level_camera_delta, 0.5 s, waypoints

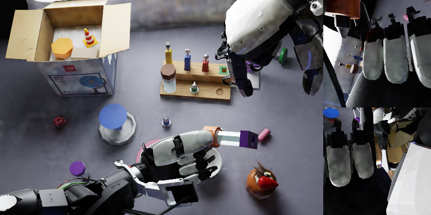R 136 446 268, 8 66 -75, 92 -35 -20, 70, tips 37 120 70, 41 24 77, 22 73 5, 37 71 -9, 48 71 -25. L 44 532 227, 45 -63 63, 47 77 44, 32, tips 44 -100 70, 44 -41 73, 22 -72 11, 34 -72 -3, 47 -70 -18. Camera 712, -7 88 47, 100 8 0

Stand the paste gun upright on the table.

R500500500500500500505t500499500i500500500l500500500 L497495522529510528487t500500500
